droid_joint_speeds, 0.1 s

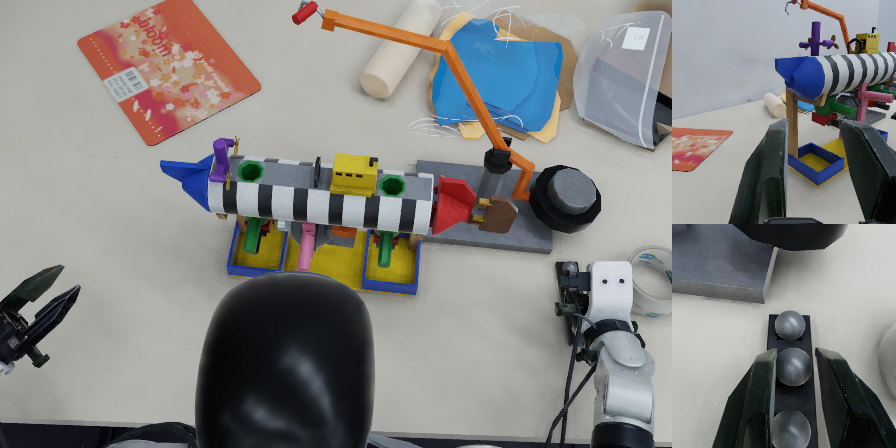R joints -5 -46 -15 9 40 24 18, 312 -336 27, 86 3 -51, 3 -100 0, 20. L joints 8 47 40 7 -61 0 -77, 224 275 190, 69 -69 21, -70 -71 0, 28. Camera -101 -28 893, 50 1 -87, 3 -100 0

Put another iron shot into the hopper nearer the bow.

[0.49, -0.30, -0.28, -1.25, 0.41, 0.72, -0.40, 0.81, 0.00, 0.00, 0.00, 0.00, 0.00, 0.00, 0.00, 0.66]
